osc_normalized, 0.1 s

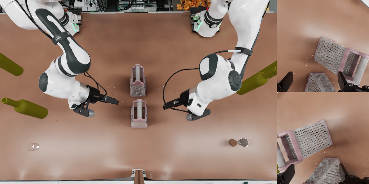R 612 -127 223, 2 59 -81, -31 -77 -56, 89. L 641 172 238, 5 -46 -89, 30 -84 45, 89. Camera 832 8 1061, -31 0 -95, 1 100 0

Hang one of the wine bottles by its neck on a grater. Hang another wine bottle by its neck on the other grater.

[0.046, -0.052, -0.013, -0.104, -0.010, -0.033, -1.00, -0.025, 0.063, -0.002, 0.106, -0.001, 0.050, -1.00]
